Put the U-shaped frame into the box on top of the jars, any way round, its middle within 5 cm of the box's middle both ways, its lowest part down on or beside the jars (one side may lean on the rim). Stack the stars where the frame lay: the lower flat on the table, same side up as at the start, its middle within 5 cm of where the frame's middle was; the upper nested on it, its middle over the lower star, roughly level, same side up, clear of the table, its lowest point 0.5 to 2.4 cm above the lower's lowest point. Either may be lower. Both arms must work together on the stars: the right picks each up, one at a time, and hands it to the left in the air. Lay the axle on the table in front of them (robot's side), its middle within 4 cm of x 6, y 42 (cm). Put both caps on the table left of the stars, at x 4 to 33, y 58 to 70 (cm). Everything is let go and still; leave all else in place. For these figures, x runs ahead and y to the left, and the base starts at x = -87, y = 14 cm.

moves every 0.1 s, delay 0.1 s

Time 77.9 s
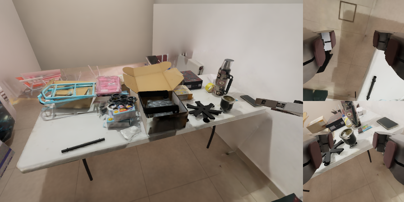C533 R664614420488540591594533498101e680603244 L344638317499600501452499588101e307566255 E500534

R467537535510496492500e474537511
R454537528510494491500e472536509
R441535520510493491500e470534506
R432533512509491492500e470531504
R427528506508490493500e472527503
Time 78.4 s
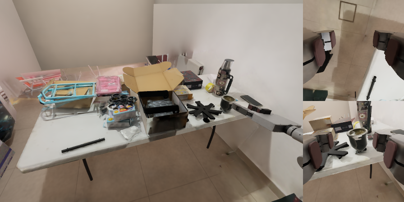C533 R642631436484523596598516512101e667622249 L344637317499600501452499588101e307566255 E500534

R431523501507491494500e474523501
R437519497506491495500e478518500
R452514495505493497500e484513499
R472508496503496499500e491507499
R489505498e497503500
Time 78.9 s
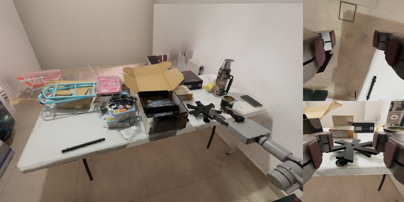C533 R611640436471513595596504528101e655632250 L344637317499600501452499588101e307566255 E500534

R498501500
hold
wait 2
R501504504e496502503
R501515514500501500500e489506511
R497526523e481508519
